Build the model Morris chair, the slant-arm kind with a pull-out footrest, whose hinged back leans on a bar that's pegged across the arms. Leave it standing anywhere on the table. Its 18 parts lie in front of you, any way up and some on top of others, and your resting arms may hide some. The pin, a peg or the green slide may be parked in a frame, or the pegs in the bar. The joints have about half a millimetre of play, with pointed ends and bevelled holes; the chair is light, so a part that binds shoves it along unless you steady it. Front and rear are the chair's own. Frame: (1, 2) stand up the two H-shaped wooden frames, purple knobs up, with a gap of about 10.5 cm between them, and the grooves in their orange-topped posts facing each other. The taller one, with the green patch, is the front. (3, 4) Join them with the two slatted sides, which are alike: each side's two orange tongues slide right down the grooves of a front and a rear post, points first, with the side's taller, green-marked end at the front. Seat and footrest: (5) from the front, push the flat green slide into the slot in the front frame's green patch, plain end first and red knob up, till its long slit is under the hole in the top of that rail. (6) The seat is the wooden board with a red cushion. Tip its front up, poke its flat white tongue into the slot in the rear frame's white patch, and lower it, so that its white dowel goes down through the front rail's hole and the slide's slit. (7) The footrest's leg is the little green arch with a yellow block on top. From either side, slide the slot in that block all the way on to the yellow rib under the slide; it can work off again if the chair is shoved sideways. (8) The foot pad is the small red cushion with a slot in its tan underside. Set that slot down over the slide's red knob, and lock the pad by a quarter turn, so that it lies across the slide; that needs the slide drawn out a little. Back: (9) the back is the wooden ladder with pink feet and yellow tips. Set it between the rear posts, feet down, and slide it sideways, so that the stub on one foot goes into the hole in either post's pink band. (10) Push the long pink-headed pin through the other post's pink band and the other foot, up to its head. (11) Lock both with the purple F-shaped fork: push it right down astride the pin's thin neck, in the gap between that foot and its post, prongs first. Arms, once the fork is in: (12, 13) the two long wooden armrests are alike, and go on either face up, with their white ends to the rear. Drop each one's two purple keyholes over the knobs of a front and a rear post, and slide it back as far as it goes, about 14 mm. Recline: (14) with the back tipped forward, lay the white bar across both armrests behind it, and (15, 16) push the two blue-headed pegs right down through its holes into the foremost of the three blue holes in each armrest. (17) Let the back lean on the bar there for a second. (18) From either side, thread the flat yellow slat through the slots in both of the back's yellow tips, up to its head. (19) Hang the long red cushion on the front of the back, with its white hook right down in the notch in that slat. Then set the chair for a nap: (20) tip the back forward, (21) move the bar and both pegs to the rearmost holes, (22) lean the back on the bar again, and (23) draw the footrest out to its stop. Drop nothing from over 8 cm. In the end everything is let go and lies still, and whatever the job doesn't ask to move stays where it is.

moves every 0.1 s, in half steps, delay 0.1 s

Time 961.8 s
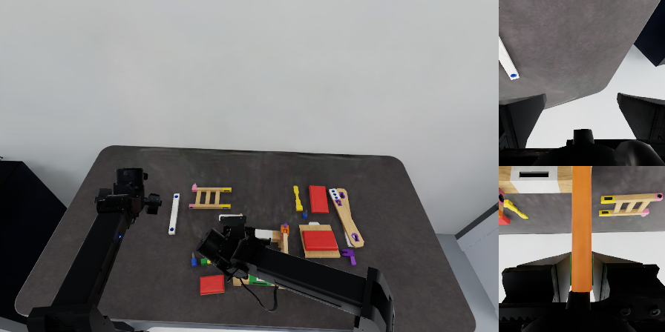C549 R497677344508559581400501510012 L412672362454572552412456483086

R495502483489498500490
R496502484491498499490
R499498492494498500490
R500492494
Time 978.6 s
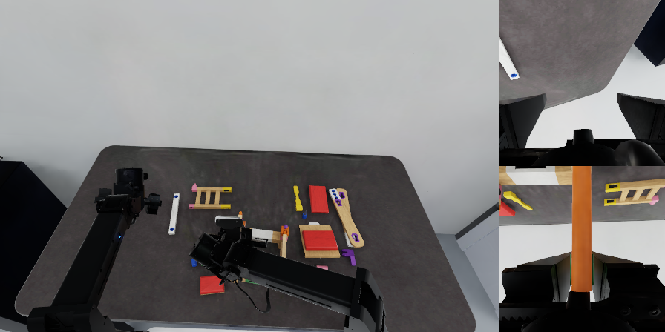C549 R497676345515551585401501517012 L412672362454572553412456483086

R497516497
R497518497
R496518495
R496520495
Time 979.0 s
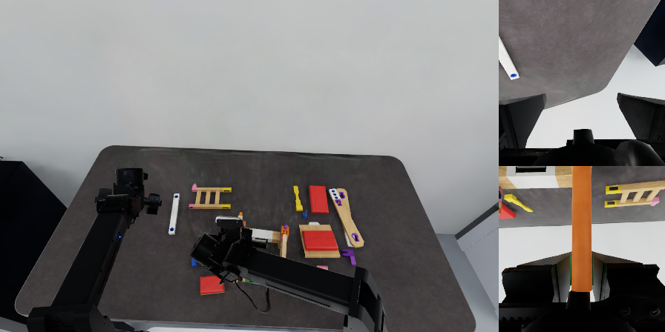C549 R497677345515551585401501517012 L412672362454572553412456483086

R497526497494496500490
R497530497492496501490
R495536498491496499490
R494540496489496500490
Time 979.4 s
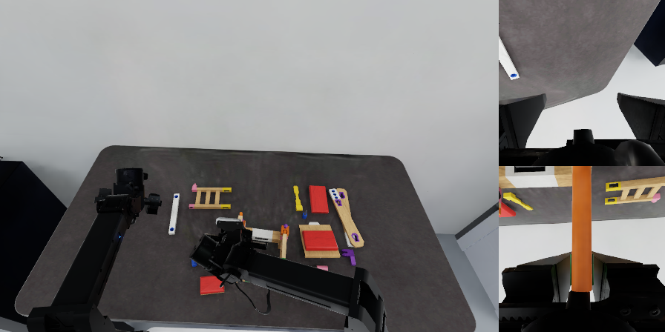C549 R497677345515549586402500518012 L412672362454572553412456483086

R496546495488496498490
R500500500500500500490
hold
R500506500
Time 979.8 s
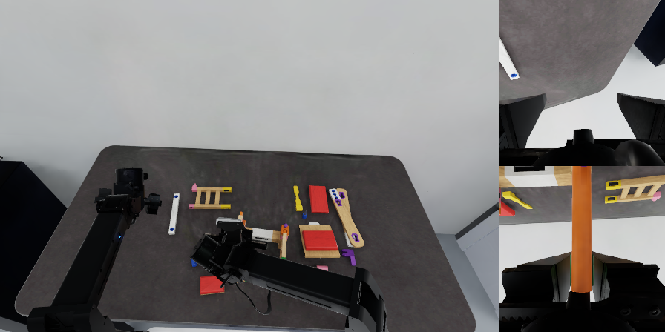C549 R497677345515548586402499518012 L412672362454572553412456483086

R500506500
R499508498496500500490
R499510498490500497490
R498510496488500498490
R500510496488500498490
R501506497494500496490
